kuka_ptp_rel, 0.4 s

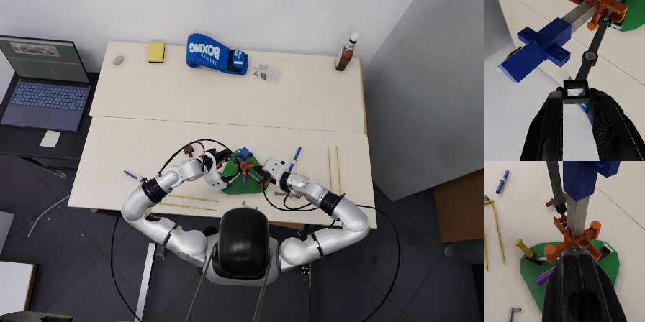R joints -98 -84 98 -30 89 4 11, 282 -30 175, 40 81 -42, 90 -44 0, 0. L joints -86 82 -51 -23 1 -15 -57, 300 71 252, 55 -50 -67, -10 76 -64, 18. Camera -13 14 1079, 33 1 -94, 6 -100 1

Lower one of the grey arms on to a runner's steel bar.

L: PTP_REL {A1 1.32, A2 0.01, A3 -0.36, A4 -1.22, A5 1.29, A6 0.87, A7 1.26}
L: GRIP(0.0)
